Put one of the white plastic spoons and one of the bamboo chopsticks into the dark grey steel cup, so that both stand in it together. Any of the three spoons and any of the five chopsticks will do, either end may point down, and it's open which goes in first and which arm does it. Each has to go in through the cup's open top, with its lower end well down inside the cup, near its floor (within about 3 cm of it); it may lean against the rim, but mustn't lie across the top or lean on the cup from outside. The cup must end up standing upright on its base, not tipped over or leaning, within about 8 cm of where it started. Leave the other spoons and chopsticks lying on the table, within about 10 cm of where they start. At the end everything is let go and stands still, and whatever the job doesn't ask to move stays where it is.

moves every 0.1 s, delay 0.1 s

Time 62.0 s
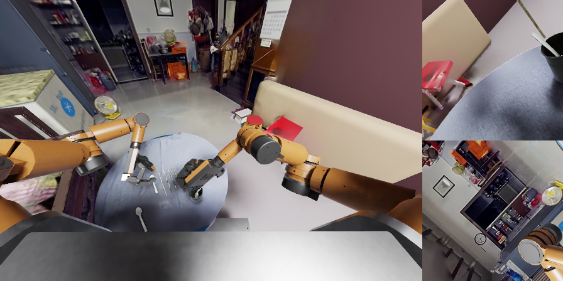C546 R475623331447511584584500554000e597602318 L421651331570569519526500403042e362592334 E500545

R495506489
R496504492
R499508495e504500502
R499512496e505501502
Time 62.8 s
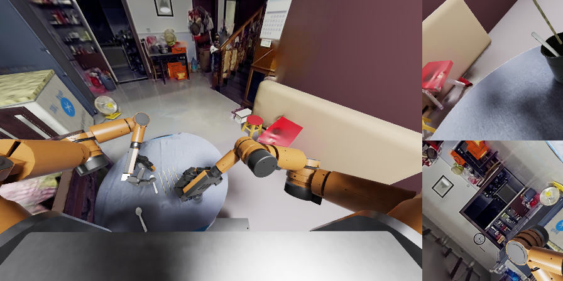C546 R473631325447511584584500554000e598604316 L421651331570569519526500403042e362592334 E500545

R499508497e503499503
R501508498e505498504
R502513500
R501515499
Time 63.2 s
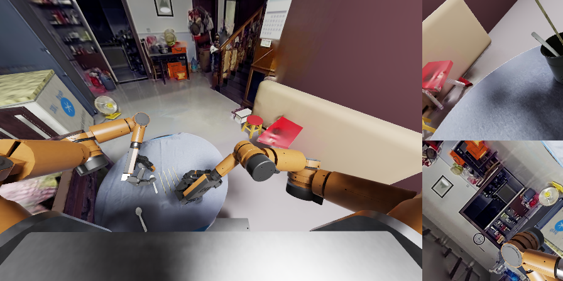C546 R473635324446511584584500554000e599605316 L421651331570569519526500403042e362592334 E500545

R501514498
R501514498
R501514498
R501510499e504499504
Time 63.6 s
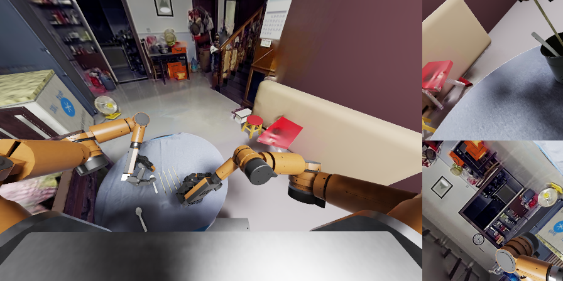C546 R473641323447511584584500554000e600607314 L421651331570569519526500403042e362592334 E500545

R501510499e504498505
R502513499
R502514498
R502514498
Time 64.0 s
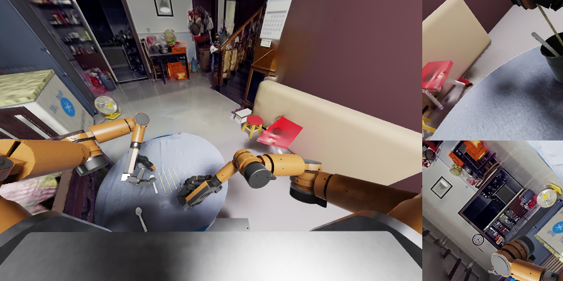C546 R474646322446511584584500554000e601608314 L421651331570569519526500403042e362592334 E500545

R501514498
R501514498
R501510499e503498503
R501504500e502496505
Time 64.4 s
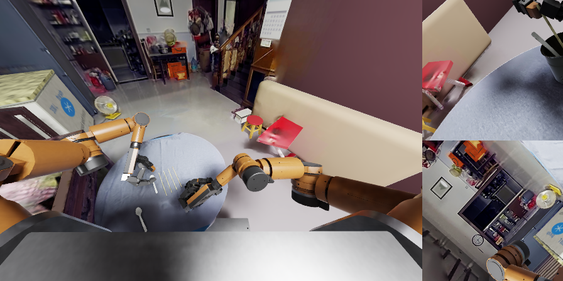C546 R474652321447511584584500554000e602610312 L421651331570569519526500403042e362592334 E500545

hold
R500500500500500500530
R500500500500500500530
R500500500500500500512
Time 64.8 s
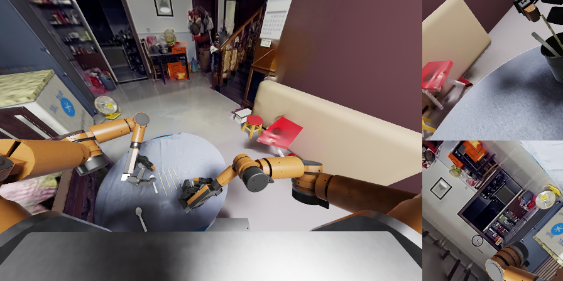C546 R474652321447511584584500554025e602609313 L421651331570569519526500403042e362592334 E500545

hold
hold
hold
hold
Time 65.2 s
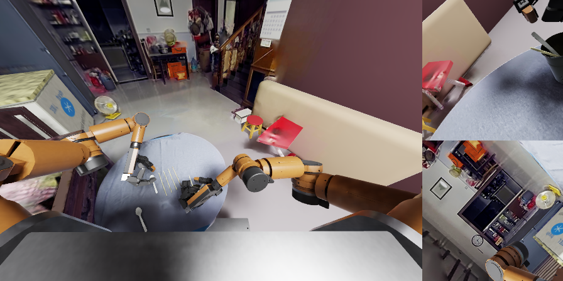C546 R474652321447511584584500554031e602609314 L421651331570569519526500403042e362592334 E500545

hold
R501494498500500500512
R502488496500500500512
R505470491
R508453487
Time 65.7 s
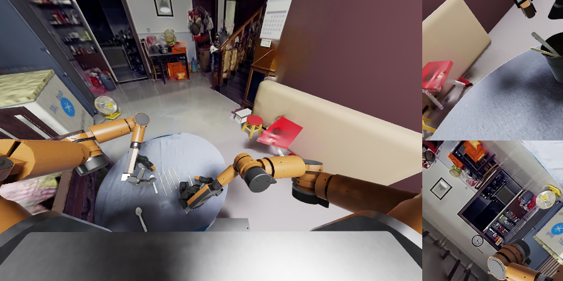C546 R475648320447512584584500554043e603608314 L421651331570569519526500403042e362592334 E500545

R504471493
R500493499
hold
hold
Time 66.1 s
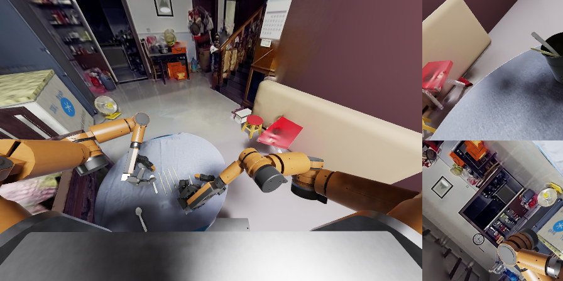C546 R477638317447511584584500554043e603606317 L421651331570569519526500403042e362592334 E500545

hold
R501498511e501498502
R505490535502501499500e501490510
R509479556502502498500e500481517
R509468559500500499500e500477519
R508464546498498502500e500478517
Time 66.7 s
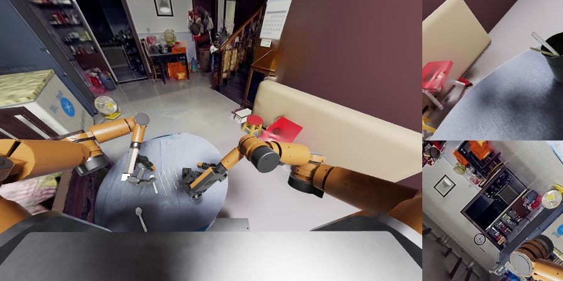C546 R479631334447511584584497554043e604601322 L421651331570569519526500403042e362592334 E500545

R505473527498499503500e501486511
R502489510e500495504
hold
hold
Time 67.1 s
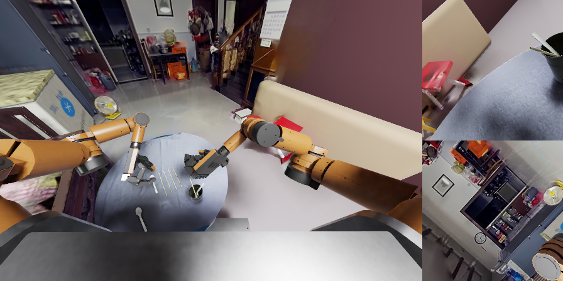C546 R481622344445511583584500555043e604596326 L421651331570569519526500403042e362592334 E500545

hold
hold
hold
hold
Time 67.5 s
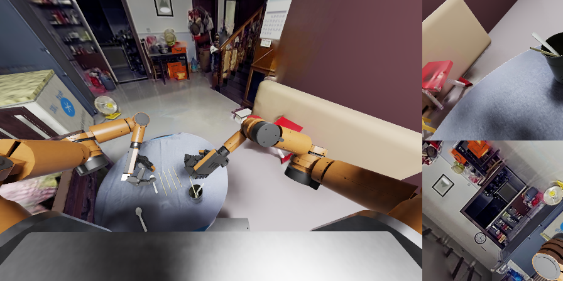C546 R481623344445511583584500555043e604596326 L421651331570569519526500403042e362592334 E500545

hold
hold
hold
hold
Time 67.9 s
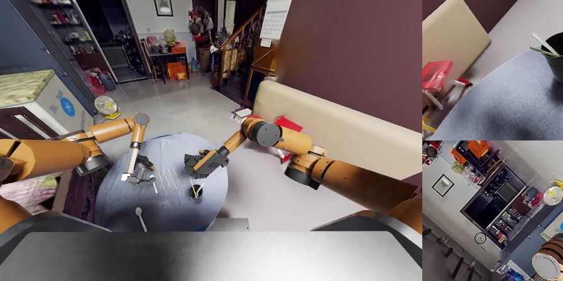C546 R481623344445511583584500555043e604596326 L421651331570569519526500403042e362592334 E500545

hold
hold
hold
hold
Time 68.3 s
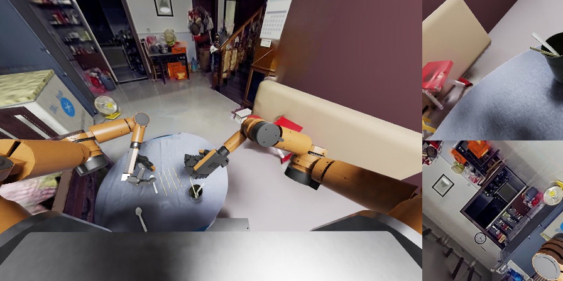C546 R481623344445511583584500555043e604596326 L421651331570569519526500403042e362592334 E500545

done
